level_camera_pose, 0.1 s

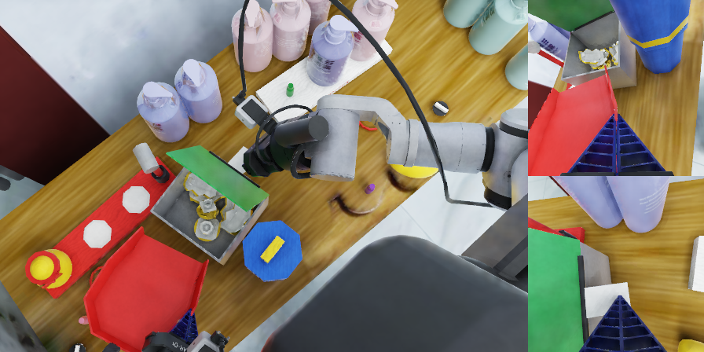R -27 1025 258, -52 84 17, 64 26 72, 0. L -128 976 -42, 13 64 76, 75 44 -50, 3. Camera 1135, 0 98 20, 100 0 0
R493756314448584517564526572000 L468744240513564576575544450003

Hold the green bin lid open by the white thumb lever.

R493756314448584517564525572000 L468752235513559580577544455000
